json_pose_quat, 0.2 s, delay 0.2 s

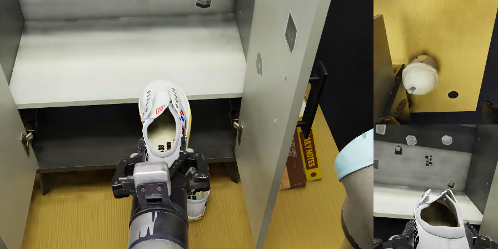R 351 -61 428, 97 -9 -20, -7 -99 10, 62. L 375 412 408, 46 -1 -89, 3 100 1, 88. Camera -121 -54 1001, 67 -6 -74, -10 -100 0
{"right": {"position": [0.351, -0.061, 0.428], "rotation": [0.062, 0.776, 0.005, 0.627], "gripper": 0.062}, "left": {"position": [0.375, 0.412, 0.408], "rotation": [0.239, 0.013, 0.971, -0.001], "gripper": 0.088}}

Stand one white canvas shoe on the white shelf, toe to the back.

{"right": {"position": [0.378, -0.064, 0.425], "rotation": [0.062, 0.776, 0.005, 0.628], "gripper": 0.026}}
